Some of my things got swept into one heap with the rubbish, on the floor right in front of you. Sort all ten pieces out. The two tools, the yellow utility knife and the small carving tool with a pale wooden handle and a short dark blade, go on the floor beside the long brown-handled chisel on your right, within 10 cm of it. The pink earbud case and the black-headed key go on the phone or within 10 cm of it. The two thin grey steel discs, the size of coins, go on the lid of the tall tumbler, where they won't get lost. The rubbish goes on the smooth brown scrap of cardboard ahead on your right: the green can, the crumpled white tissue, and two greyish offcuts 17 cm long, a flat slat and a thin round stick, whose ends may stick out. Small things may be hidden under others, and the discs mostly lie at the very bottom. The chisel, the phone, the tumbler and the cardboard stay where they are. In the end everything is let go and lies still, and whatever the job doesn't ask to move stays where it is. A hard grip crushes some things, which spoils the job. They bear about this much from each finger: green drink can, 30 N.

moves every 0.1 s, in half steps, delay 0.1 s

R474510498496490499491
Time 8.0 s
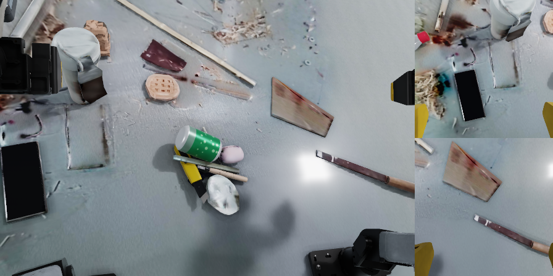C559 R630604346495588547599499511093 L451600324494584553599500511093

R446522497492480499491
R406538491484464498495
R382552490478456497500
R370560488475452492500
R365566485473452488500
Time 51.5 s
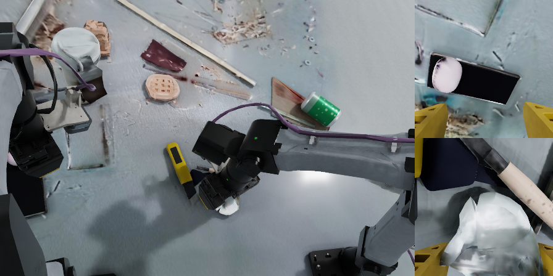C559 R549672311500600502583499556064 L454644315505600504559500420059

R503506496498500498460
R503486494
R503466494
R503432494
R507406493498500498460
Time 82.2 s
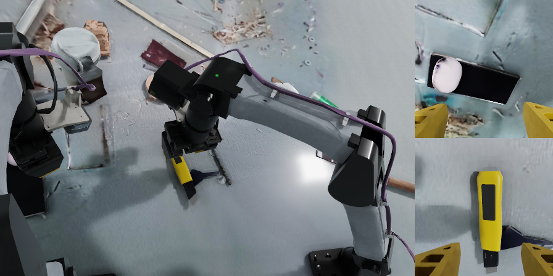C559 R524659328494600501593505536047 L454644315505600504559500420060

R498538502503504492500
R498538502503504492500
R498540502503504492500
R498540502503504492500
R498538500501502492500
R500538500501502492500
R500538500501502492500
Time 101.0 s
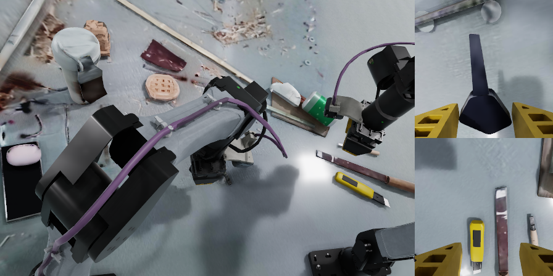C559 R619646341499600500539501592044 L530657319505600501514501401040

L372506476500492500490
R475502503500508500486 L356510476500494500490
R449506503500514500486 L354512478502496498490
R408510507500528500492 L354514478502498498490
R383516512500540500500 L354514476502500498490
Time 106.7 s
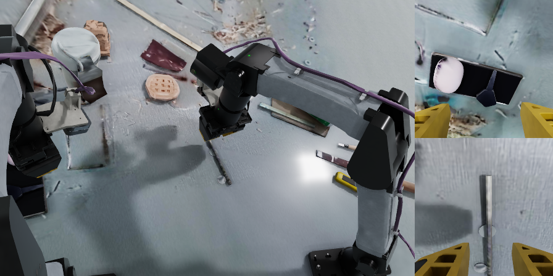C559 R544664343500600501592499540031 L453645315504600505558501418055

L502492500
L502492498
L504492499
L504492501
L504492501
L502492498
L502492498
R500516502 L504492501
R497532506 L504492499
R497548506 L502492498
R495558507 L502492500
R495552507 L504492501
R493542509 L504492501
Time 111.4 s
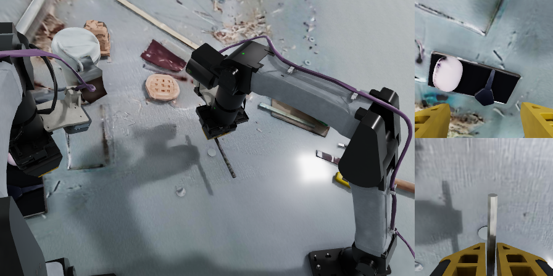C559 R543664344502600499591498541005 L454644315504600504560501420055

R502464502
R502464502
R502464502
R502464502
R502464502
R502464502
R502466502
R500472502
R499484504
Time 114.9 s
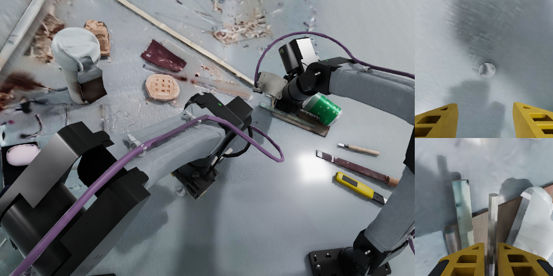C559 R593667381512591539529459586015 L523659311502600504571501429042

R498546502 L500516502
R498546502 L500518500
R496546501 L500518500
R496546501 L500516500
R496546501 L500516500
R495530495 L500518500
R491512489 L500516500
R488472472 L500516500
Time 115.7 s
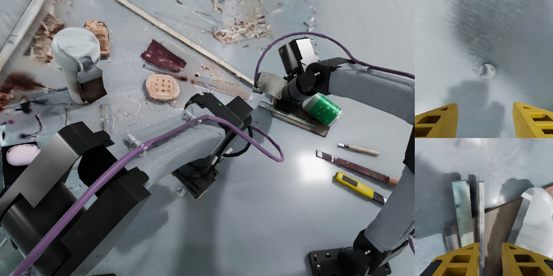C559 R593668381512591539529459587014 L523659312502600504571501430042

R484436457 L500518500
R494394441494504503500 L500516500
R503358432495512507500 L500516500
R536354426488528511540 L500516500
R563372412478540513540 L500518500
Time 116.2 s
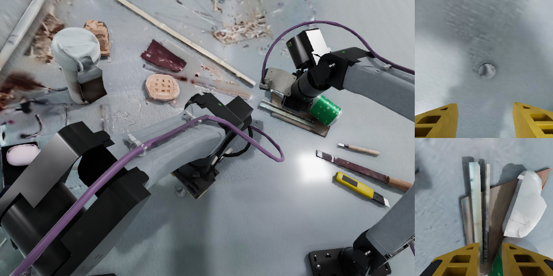C559 R593653374512592537531461587023 L523659312502600504571501430042

R581396398473546518540 L500516500
R590408391473550522540 L498514500
R584406390484548530530 L498514500
R573398395495544536511 L498514500
R564398402505540539500 L498512500
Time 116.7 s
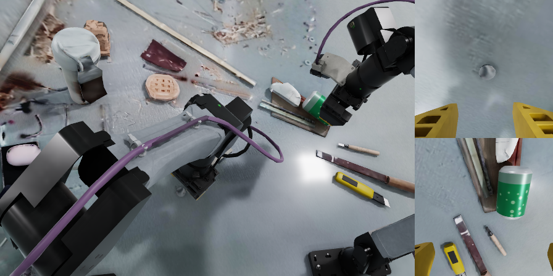C559 R612631358513596527558471576091 L523659312503600504571501430042

R557402411511536540500 L498512500
R538424429511528534500 L498512500
R524440445510520530500 L498512500
R500468468505510523500 L498512500
R488484486501502518500 L498512500
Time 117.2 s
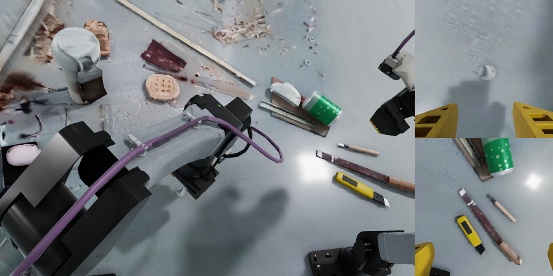C559 R627614342505594533579476557092 L523660312503600504571501430042

R480494497500498514500 L500510500
R482494501502498512500 L500506502
R484492502503498510500
R485492504503500510500
R485492504503500510500
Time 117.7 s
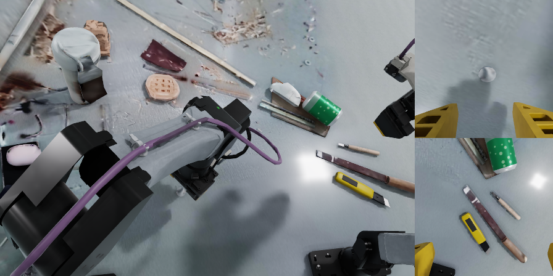C559 R627614341503595532579478557092 L523661312503600505571501430042

R485492504505500511500
R485492504505500511500
R485494504503500510500
R485494504503500510500
R485494504503500510500
R485494504503500510500
R485494504503500510500
R485494504503500510500
R487494504503500508500
R492494503503500506500
R496498501
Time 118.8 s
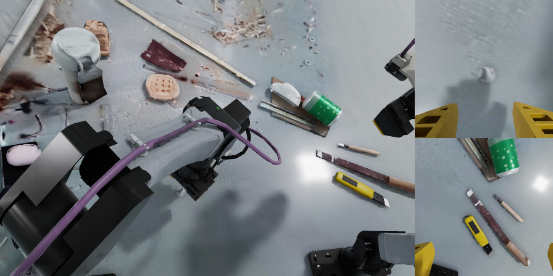C559 R625613342499595532580481557092 L523661311503600504571501430042

R498498502
hold
hold
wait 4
L502514498
L504528499
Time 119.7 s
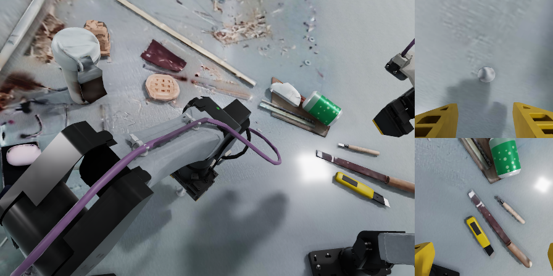C559 R625613342499595532580482557092 L523661311503600504571501430042

L504544499
L506550503
L507546505
L509540509505500495500
L511530510505500495500
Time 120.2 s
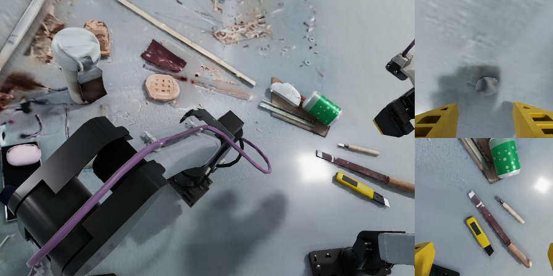C559 R625613341498595533580481557092 L522671310501600502571501430042

L511524510505500495500
L511522510
L507522507
L505522505
L504528503
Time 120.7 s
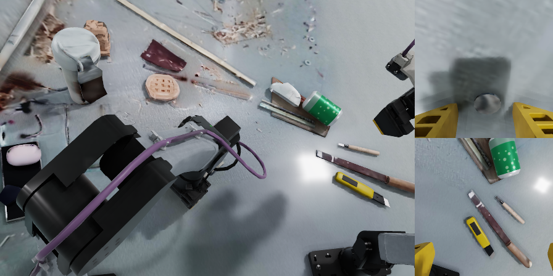C559 R625613342498594533580481557092 L523674311503600503571501430042

L504528503
L504528503
L504528503502500500460
L504528503502500500460
L506522501500500498480
L502522498500500500480
L500522498500500500480
L502500498
L502478498
L502440498
L504400501
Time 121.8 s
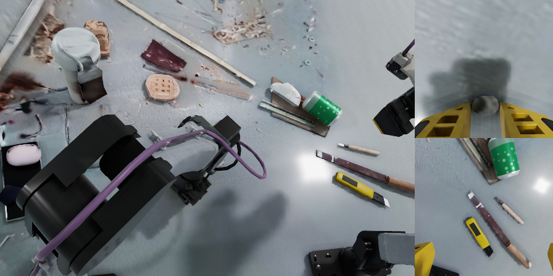C559 R625613342498594533580481557092 L523674311502600503571501430020

L506382503
L504378503
L497414494
L491446489
L491464489
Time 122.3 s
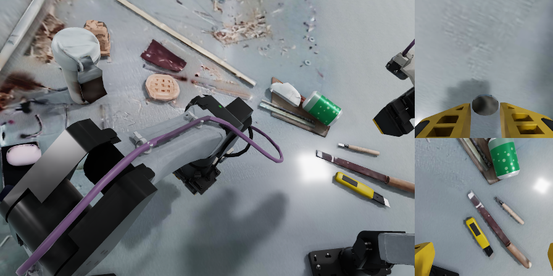C559 R625613342498594533580481557092 L524661312503600504571501430020

L497466494
L500466498
L502466500
L504466501
L504466501
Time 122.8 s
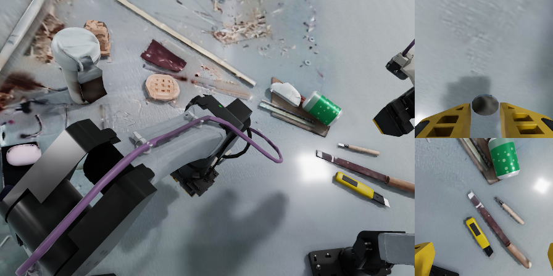C559 R625613342498594533580481557092 L523661311501600502571500430020

L504466501505500497490
L504466503505500497490
L504466503505500497490
L504466503505500495490
L506466503505500495490
L506466503505500495490
L506466503505500495490
L506466503505500495490
L506466503505500495490
L504470503505500497490
L504476503
L500490500
hold
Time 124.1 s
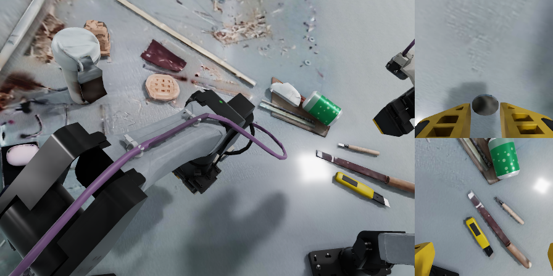C559 R625613342498594533580481557092 L524657312503600504571500430020

hold
hold
hold
L486484516502494500490
L470470530502486500490
L444444557502476500490
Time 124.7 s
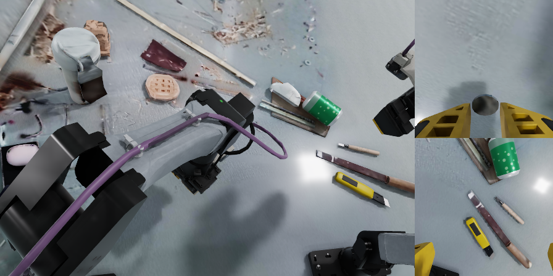C559 R625613342498594533580481557092 L523655312503600504572500431020

L421426578502468500490
L403412587500464502490
L397412585497464504490
L394418580500466502490
L394432578500468502490
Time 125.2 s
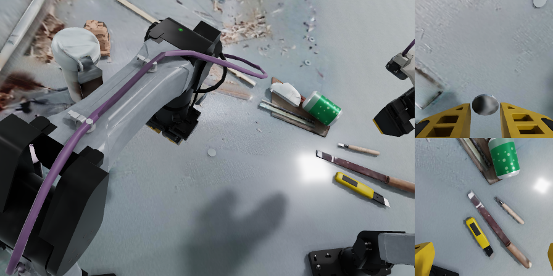C559 R625613342498594533580481557092 L506634333506599514589501455020

L394442578510468499490
L397440585521468495490
L396446593529466496490
L396448607533466494490
L392470620531466498490
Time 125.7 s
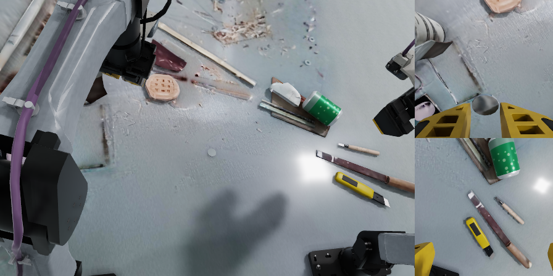C559 R625613342498594533580481557092 L484617349505595532598501481020

L389492632529466498490
L399518631524470499490
L408528625522474499490
L436540600514482500490
L457548579506486501490
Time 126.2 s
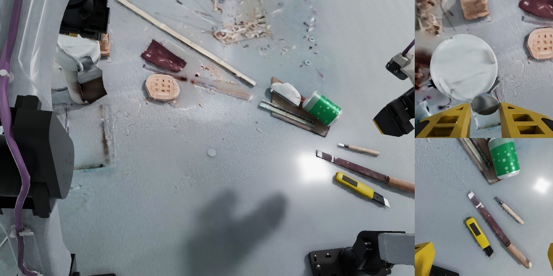C559 R625613342498594533580481557092 L465616367498591542600502500020

L474556557498492500490
L482560544492494499490
L483548536496496499490
L484534528
L487524522
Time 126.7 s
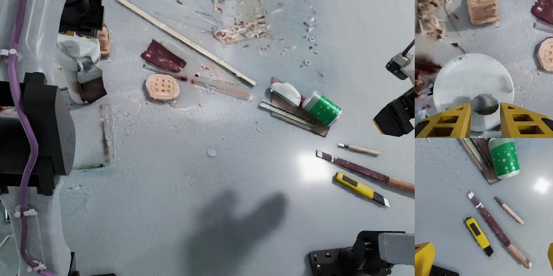C559 R625613342498594533580481557092 L464623371498592539600501502020

L487522522
L487522522
L487522522
L487522522
L487522522
L489522523
L493518519
L498508514
L499502508
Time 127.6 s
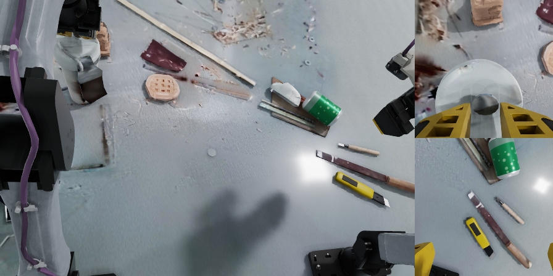C559 R625613342498594533580481557092 L462625373497592538600501504020

L499502508
L499502508
L499502508
L499502506
L499502508
L499502506
L499502506
L499502504
L499502504
L499502504
L499502504
L499502504
L499502504
L500502502
L500502502
L500502502
L500502502
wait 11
L500502500498500500514
L500502500498500500510
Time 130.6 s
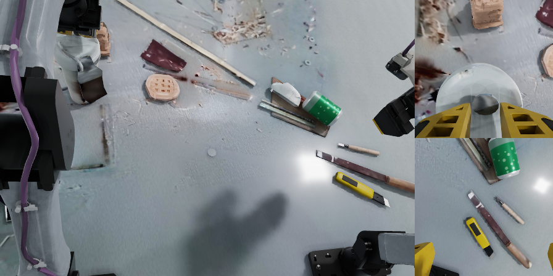C559 R625613342498594533580481557092 L462625374497592539600501504021

L500502500500500502508
L500496498
L500492498
L500494498
L501494496
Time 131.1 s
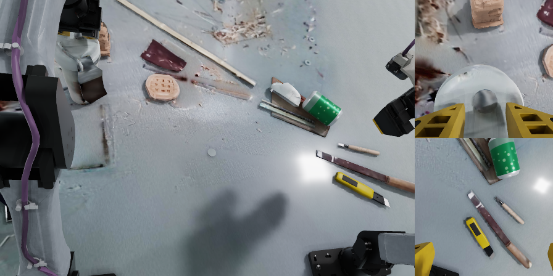C559 R625613342498594533580481557092 L462626374497592539600501504030

L503474496508500501500
L505456497514500502500
L539444479516508500500
L576432462516514500500
L619436440510524499500
L653442432506532499500
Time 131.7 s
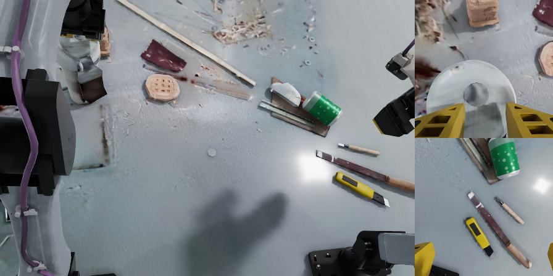C559 R625613342498594533580481557092 L470624371500591541600501499030

L658474425496536499512
L648504420486536502512
L635534416475536507506
L627548413468538510500
L621566414466540513500
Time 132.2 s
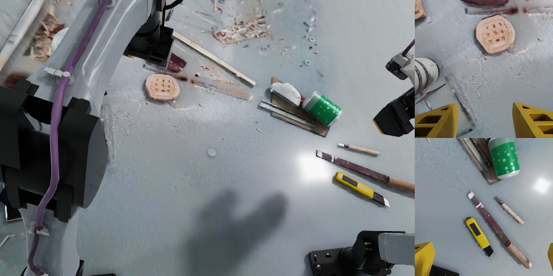C559 R625613342498594533580481557092 L502625360510593534596500472041

L619586416461540519500
L619594416461542521500
L617592415463542521500
L614576421475542519500
L611562427484542512500
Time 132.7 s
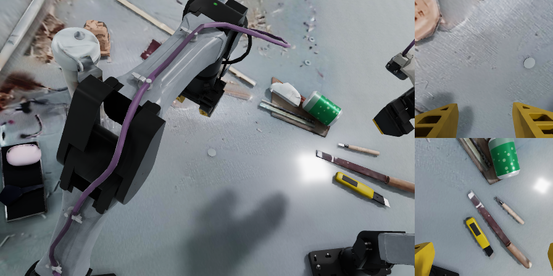C559 R625613342498594533580481557092 L529646347506599510585500447041

L585558441491534509500
L564560458495528505500
L533560478497518504500
L512562486495512505500
L503544490497510506500
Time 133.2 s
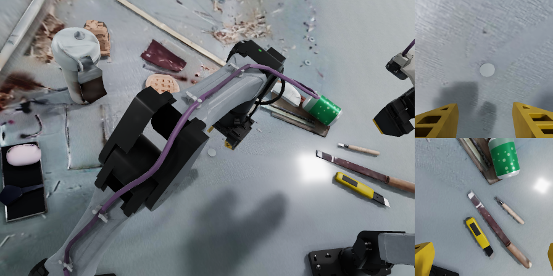C559 R625613342498594533580481557092 L542658339504600506577500436041

L503524490497510504500
L499508490497508504500
L495504489497508504500
L496504485497508506500
L496504485497508506500
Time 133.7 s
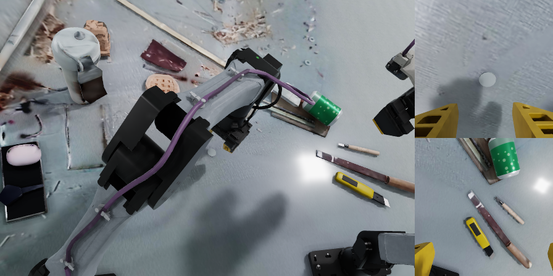C559 R625613342498594533580481557092 L543660340505600506577500436041

L494504485495508505500
L492504485495508505500
L492504485495508505500
L494504483495508505500
L494504483495508505500
L494504483495508505500
L494504483495508505500
L494504483495508505500
L492504485495508505500
L494502487497506506500
L493500489497504504500
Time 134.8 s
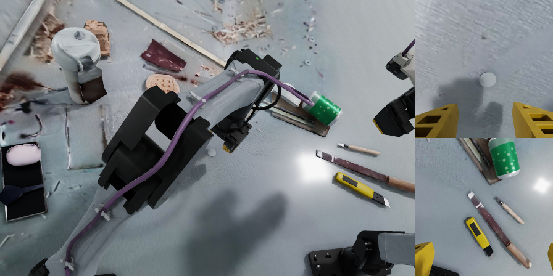C559 R625613342498594533580481557092 L543661340505600506575500434041

L495498489
L495498489
L497496492
L497496492
L497496492
L497496492
L497496492
L497496492
L499510490
L499524490
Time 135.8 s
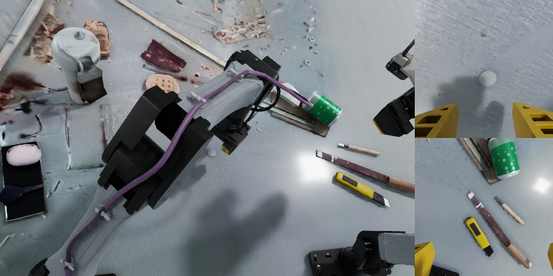C559 R625613342498594533580481557092 L542662339504600504575500434041

L503538492
L508542501
L513542508505500497500
L513540510506500497500
L512536512506500497500
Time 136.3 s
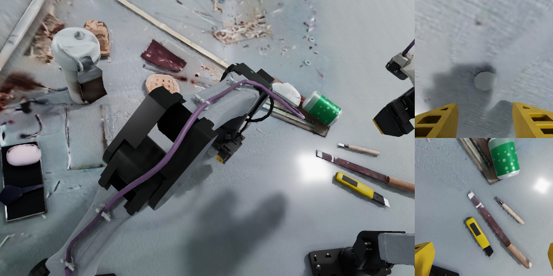C559 R625613342498594533580481557092 L541669337502600502575500433041

L511536508
L511532510
L509530509
L509530507
L507530507
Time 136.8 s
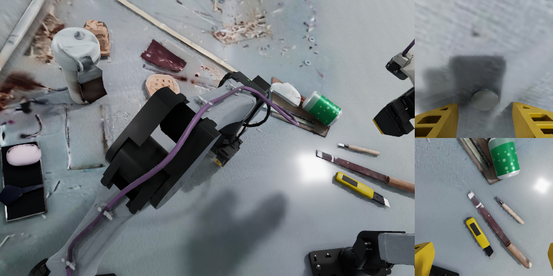C559 R625613342498594533580481557092 L541674337503600503574500433041

L505526505
L504526503
L503526505502500500460
L504526503502500500460
L504526501500498500481
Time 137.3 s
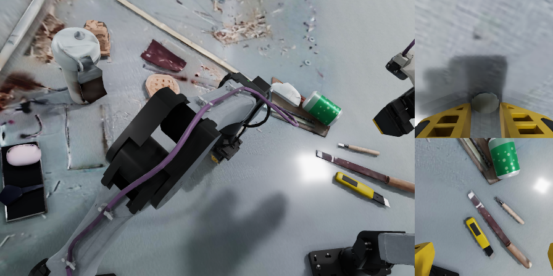C559 R625613342498594533580481557092 L541674337503600504574501433020

L504526501498498500481
L504526501498500500481
L504504501
L504482501
L506444501
L506404503
L508390503
L502394498
L495426489
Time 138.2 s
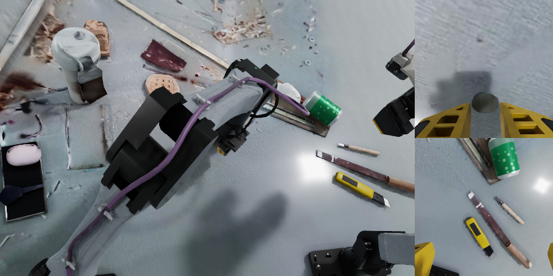C559 R625613342498594533580481557092 L543665339503600505574501433020

L494450487
L495464489
L499466496
L502468498
L504466501505500495490
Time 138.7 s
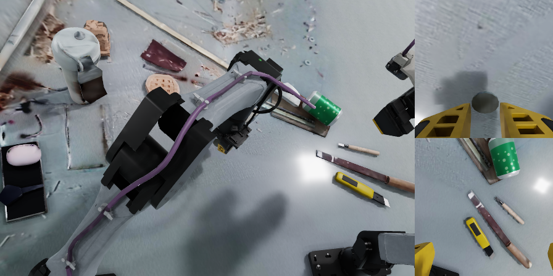C559 R625613342498594533580481557092 L542661338501600502574501433020

L506466501505498495490
L506468501505498495490
L506466501505498495490
L506468501505498495490
L506468501505500495490
L506468501505498495490
L506468501505498495490
L506468501505498495490
L506468501505498495490
L506468501505498495490
L506468501505500495490
L504468501505500495490
L504472503505500495490
L504480503
L504484503
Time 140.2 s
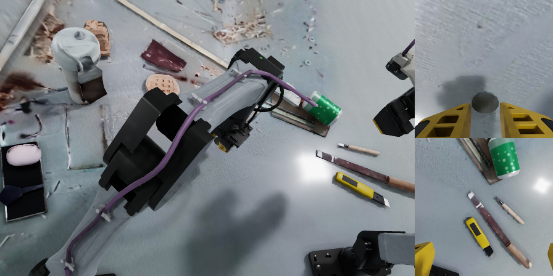C559 R625613342498594533580481557092 L542659338502600504574501433020

L504486503
L504486503
L504486503
L504486503
L483472510502492498490
L461458517502486498490
L425438528502474498490
L394424540500464498490
L368412550505456497490
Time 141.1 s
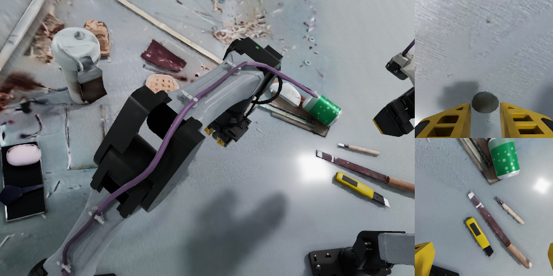C559 R625613342498594533580481557092 L537652339504600505578500437020

L360408549509454495490
L363410542517456492490
L367410542524456489490
L367416542528456490490
L367426544528456490490
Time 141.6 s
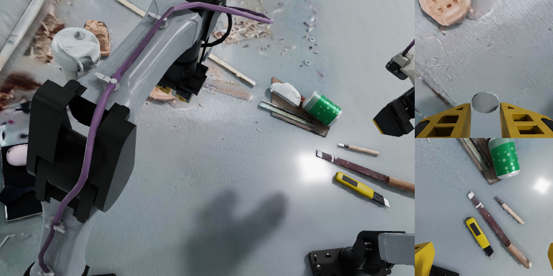C559 R625613342498594533580481557092 L507627350508597522594500465020

L364444552527456492490
L361456557525456493490
L355472567521456497490
L352482574518458499490
L366496576516464500490
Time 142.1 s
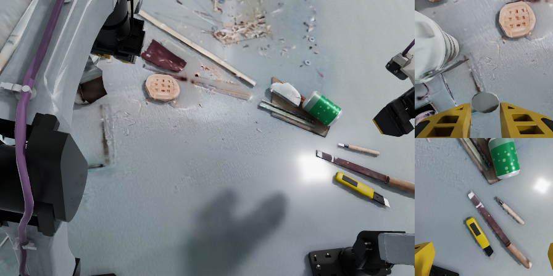C559 R625613342498594533580481557092 L477615357502593538600500494020

L381520572508472501490
L419558561494482501490
L444574553486490502490
L470578540482496500490
L480578529480498499490
